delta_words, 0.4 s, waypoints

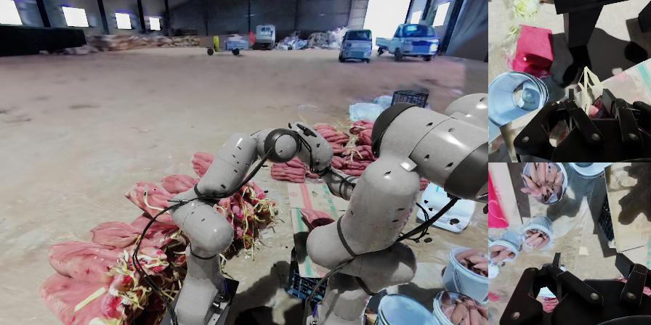R 790 535 699, 17 94 30, -88 0 47, 89. L 450 778 689, -21 91 -36, -87 0 49, 51. Camera 883, 0 45 89, 100 0 0

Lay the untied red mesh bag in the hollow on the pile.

R tipaway 0 L left 14 down 43 near 16 tipaway 0 close 7
